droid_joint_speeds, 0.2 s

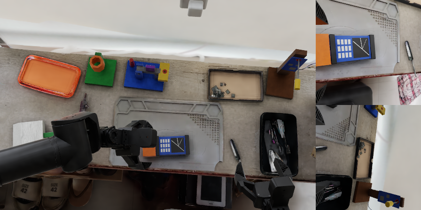R joints 56 -7 -2 -143 -3 26 5, 274 -225 154, 83 12 -55, 14 -99 0, 94. L joints -53 55 -93 -113 27 29 -25, 309 72 58, 1 -56 -83, -100 2 -2, 94. Camera 155 48 1155, 26 1 -97, 4 -100 0

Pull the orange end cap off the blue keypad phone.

[0.00, 0.00, 0.00, 0.00, 0.00, 0.00, 0.00, 0.00, -0.31, 0.17, -0.37, 0.03, 0.45, -0.22, 0.29, 0.00]
